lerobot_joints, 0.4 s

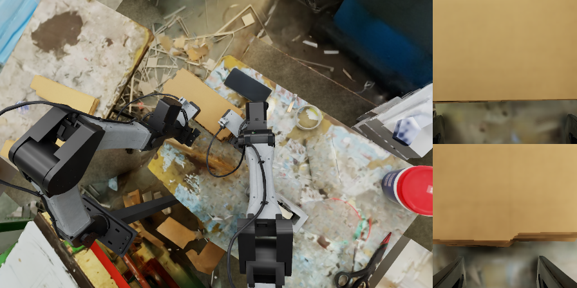R joints 32 166 129 -40 -18 -47, 448 69 15, 2 37 -93, 99 -14 -4, 55. L joints -2 133 52 13 3 6, 388 249 15, 37 -6 -93, -15 -99 1, 91. Camera 361 -26 807, 2 19 -98, 51 -85 -15
{"right_j1.pos": 32.0, "right_j2.pos": 166.1, "right_j3.pos": 129.0, "right_j4.pos": -40.0, "right_j5.pos": -17.8, "right_j6.pos": -47.4, "right_grip.pos": 56, "left_j1.pos": -1.8, "left_j2.pos": 133.2, "left_j3.pos": 52.3, "left_j4.pos": 12.7, "left_j5.pos": 2.7, "left_j6.pos": 6.1, "left_grip.pos": 93}

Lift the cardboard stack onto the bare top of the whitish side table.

{"right_j1.pos": 30.3, "right_j2.pos": 157.9, "right_j3.pos": 119.6, "right_j4.pos": -38.2, "right_j5.pos": -17.3, "right_j6.pos": -48.9, "right_grip.pos": 57, "left_j1.pos": -1.7, "left_j2.pos": 126.1, "left_j3.pos": 49.2, "left_j4.pos": 10.2, "left_j5.pos": 2.4, "left_j6.pos": 6.1, "left_grip.pos": 93}
